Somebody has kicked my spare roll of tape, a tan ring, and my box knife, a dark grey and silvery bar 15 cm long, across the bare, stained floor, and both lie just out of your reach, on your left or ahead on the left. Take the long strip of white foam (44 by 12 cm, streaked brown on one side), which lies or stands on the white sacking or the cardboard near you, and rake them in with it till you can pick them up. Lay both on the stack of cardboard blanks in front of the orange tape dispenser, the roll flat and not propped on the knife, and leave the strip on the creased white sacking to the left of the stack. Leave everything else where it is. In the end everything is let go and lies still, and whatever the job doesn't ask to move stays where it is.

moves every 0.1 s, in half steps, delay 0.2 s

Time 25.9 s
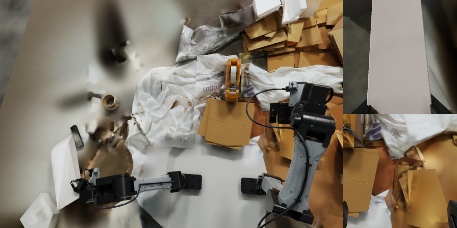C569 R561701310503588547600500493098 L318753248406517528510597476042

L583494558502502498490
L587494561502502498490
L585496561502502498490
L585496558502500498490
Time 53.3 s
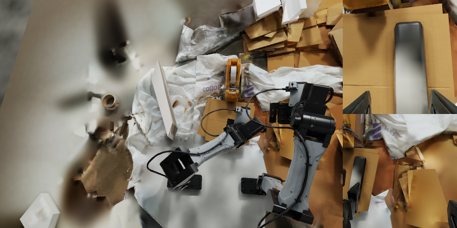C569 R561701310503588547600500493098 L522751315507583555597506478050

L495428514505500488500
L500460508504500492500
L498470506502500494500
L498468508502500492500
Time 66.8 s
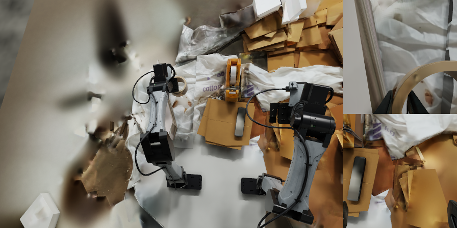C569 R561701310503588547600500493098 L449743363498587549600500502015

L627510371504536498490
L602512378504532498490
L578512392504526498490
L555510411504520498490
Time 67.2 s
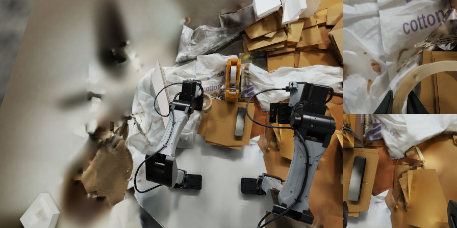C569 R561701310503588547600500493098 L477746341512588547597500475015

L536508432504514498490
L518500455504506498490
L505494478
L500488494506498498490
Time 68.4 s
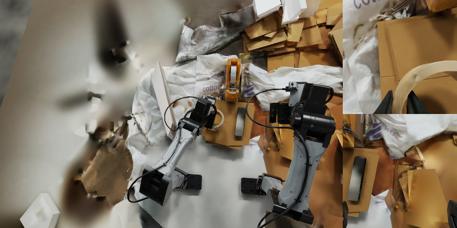C569 R561701310503588547600500493098 L488748325519587546592500461015

hold
hold
L522514505
L545526512
L543548512
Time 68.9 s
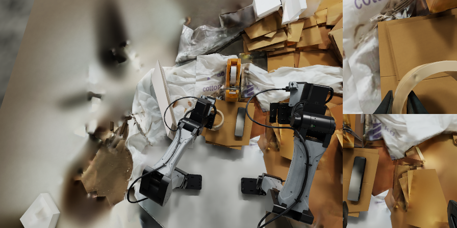C569 R561701310503588547600500493098 L488748325519586547592500462015

L527564511
L506564506
L500560502
L500546502
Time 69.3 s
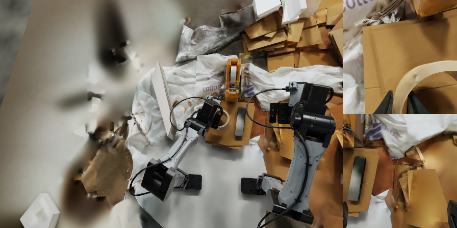C569 R561701310503588547600500493098 L494754326520586547592500461015

L500536502
L502526502
L502520502
L502516504
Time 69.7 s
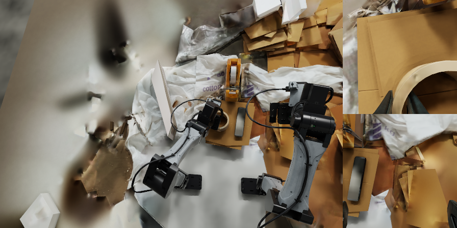C569 R561701310503588547600500493098 L494760326519586547592500462015

L502516502
L502516502498502502519
L500516502498500502519
L500514500498500502515
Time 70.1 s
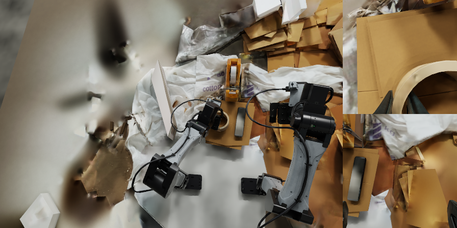C569 R561701310503588547600500493098 L494760326520586547592500462017

L498506498
L498502498
hold
L498490498
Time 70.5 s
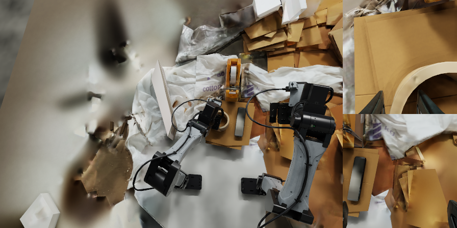C569 R561701310503588547600500493098 L494762327519586547592500462033

L498476498
L498440498
L500404502
L494366502508502494508
L490338509515502489508
L480330501517502489512
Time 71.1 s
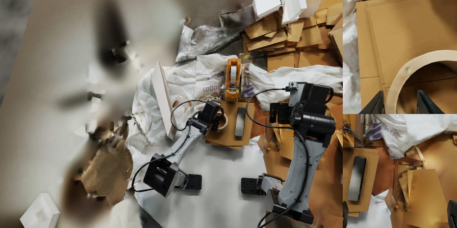C569 R561701310503588547600500493098 L492758323515590540592502462035

L476334497515502489509
L484380503513502489500
L497422510513502489500
L500458506510504491500
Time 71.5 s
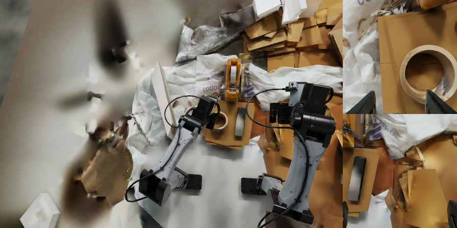C569 R561701310503588547600500493098 L488737321515589542593502462049

L500466504506504494500
L500466504506502494500
L500466504506502494500
L502470504508502494500
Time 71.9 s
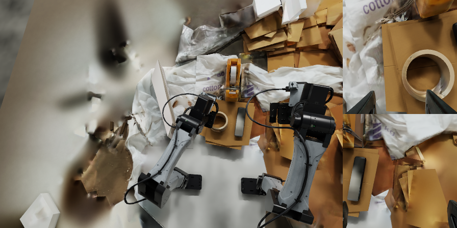C569 R561701310503588547600500493098 L488733322516588544593502462049

L502478502506502496500
L502486500
L500494502
hold
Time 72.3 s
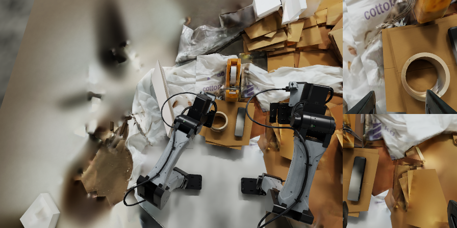C569 R561701310503588547600500493098 L488730322519587546592501461049

hold
hold
hold
hold
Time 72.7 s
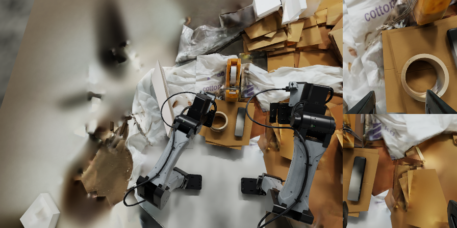C569 R561701310503588547600500493098 L488729322519586547592501461049

hold
hold
hold
hold
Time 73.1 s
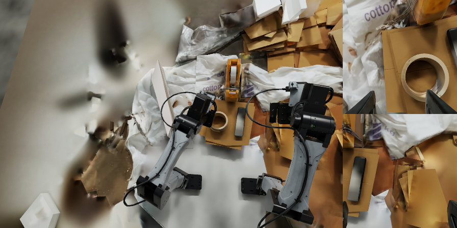C569 R561701310503588547600500493098 L488729322519586547592501461049

hold
hold
hold
hold
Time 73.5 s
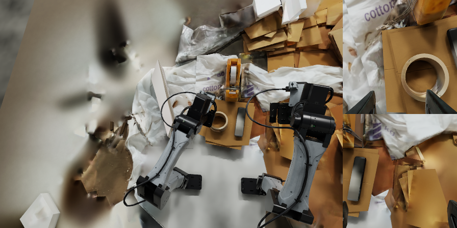C569 R561701310503588547600500493098 L488729322519586547592501461049

done
